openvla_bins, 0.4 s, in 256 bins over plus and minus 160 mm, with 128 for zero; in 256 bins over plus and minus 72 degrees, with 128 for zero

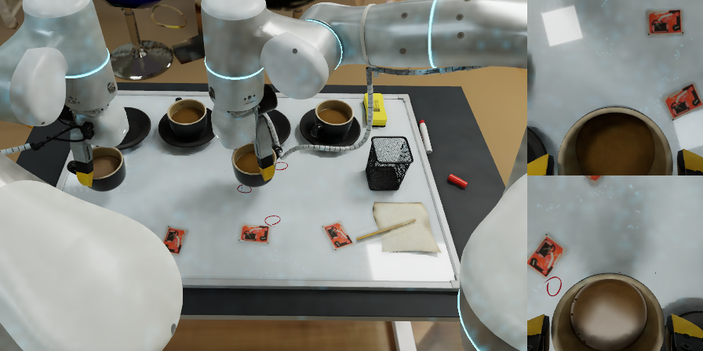R -20 -28 974, -1 64 77, -52 -66 54, 97. L -351 -20 962, -1 64 77, -28 73 -62, 98. Camera 831, 1 -64 -77

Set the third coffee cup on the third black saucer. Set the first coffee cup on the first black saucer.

128 128 128 128 128 128 106 128 128 128 128 128 128 108
